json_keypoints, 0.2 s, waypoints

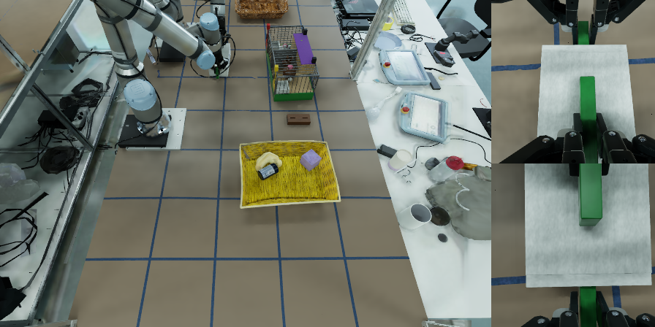R 273 -19 58, 1 18 -98, 100 -5 0, 19. L 280 99 94, -3 -47 -88, -100 6 0, 15. Camera 428 -1120 979, 0 50 -87, 100 0 0
{"right": {"points": [272.3, -40.4, 175.7, 253.4, -17.7, 57.8, 292.5, -19.8, 57.6]}, "left": {"points": [282.9, 155.0, 200.2, 262.1, 99.6, 94.4, 297.0, 97.6, 94.3]}}

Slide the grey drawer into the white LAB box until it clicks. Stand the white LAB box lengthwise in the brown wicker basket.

{"right": {"points": [272.2, -55.0, 193.3, 243.9, -31.6, 75.2, 303.4, -34.8, 75.4]}, "left": {"points": [283.0, 155.1, 200.1, 269.5, 99.1, 94.4, 289.5, 98.0, 94.3]}}
